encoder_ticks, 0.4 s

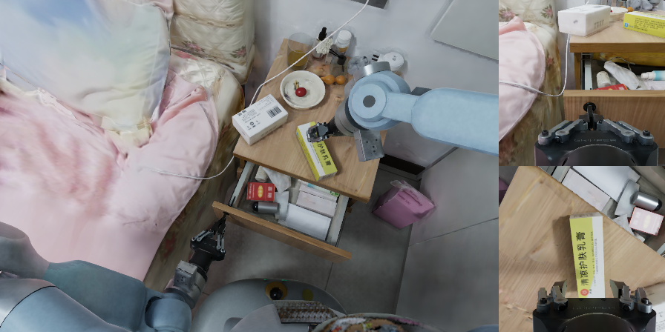R joints -111 -59 77 105 -17 31 -39, 502 -92 83, 27 12 -95, -27 96 4, 64. L joints 160 28 -53 -137 -48 -30 -70, 309 156 -48, 82 -29 -49, -33 -94 0, 7. Camera 122 79 807, 38 1 -93, 3 -100 0
787,1377,2924,3246,1857,2398,1607,64,3873,2363,1448,490,1507,1706,1253,7

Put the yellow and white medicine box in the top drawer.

819,1376,2901,3288,1839,2397,1621,70,3878,2362,1449,488,1508,1703,1251,0
